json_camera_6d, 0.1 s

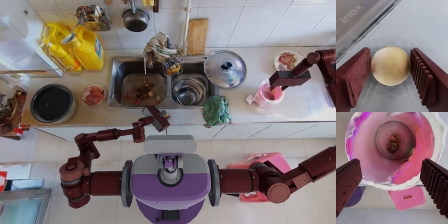R 621 -134 1130, 1 32 95, 100 -2 0, 58. L -13 21 1261, 48 -13 87, 65 72 -25, 37. Camera 1221, -1 -32 -95
{"right": {"position": [0.621, -0.134, 1.130], "rotation": [-0.015, -0.946, 0.323, 1.000, -0.016, -0.001], "gripper": 0.058}, "left": {"position": [-0.013, 0.021, 1.261], "rotation": [0.593, -0.683, -0.427, 0.649, 0.719, -0.249], "gripper": 0.037}}

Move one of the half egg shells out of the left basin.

{"right": {"position": [0.622, -0.132, 1.133], "rotation": [-0.018, -0.945, 0.326, 1.000, -0.019, -0.001], "gripper": 0.057}, "left": {"position": [-0.013, 0.021, 1.261], "rotation": [0.593, -0.683, -0.427, 0.649, 0.719, -0.249], "gripper": 0.050}}
